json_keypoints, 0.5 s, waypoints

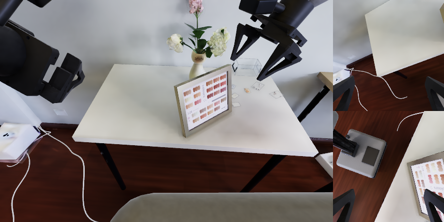R 400 -123 379, -17 46 -87, 94 34 0, 89. L 316 250 430, 77 -1 -64, -33 -86 -38, 89. Base. Camera 65 61 574, 70 0 -72, 0 -100 0
{"right": {"points": [420.3, -179.0, 483.1, 348.3, -142.1, 379.0, 451.0, -104.9, 378.5]}, "left": {"points": [223.7, 250.3, 506.4, 298.1, 202.3, 408.7, 333.7, 297.0, 450.6]}, "base": [0.0, 0.0, 0.000]}

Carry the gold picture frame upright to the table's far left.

{"right": {"points": [420.3, -179.1, 483.0, 348.4, -142.1, 378.9, 450.8, -105.0, 378.3]}, "left": {"points": [223.7, 250.2, 506.4, 298.2, 202.3, 408.7, 333.8, 296.8, 450.7]}, "base": [24.1, -4.0, 0.010]}
